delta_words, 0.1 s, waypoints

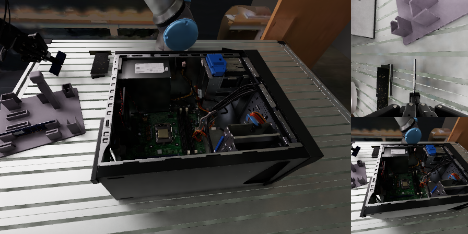R -422 422 572, 71 70 9, -69 72 -10, 2. Camera 474, 5 79 61, 100 -7 0

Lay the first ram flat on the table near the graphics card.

R down 25 away 1 tipaway 0 close 1
